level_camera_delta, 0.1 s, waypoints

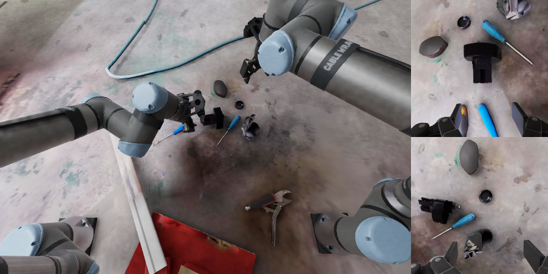R 194 526 467, 0 100 0, 92 0 40, 88. L -50 626 357, 27 90 34, 18 30 -94, 71. Camera 785, 0 92 39, 100 0 0

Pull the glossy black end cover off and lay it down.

R500500500500500500499 L497493499501500500499
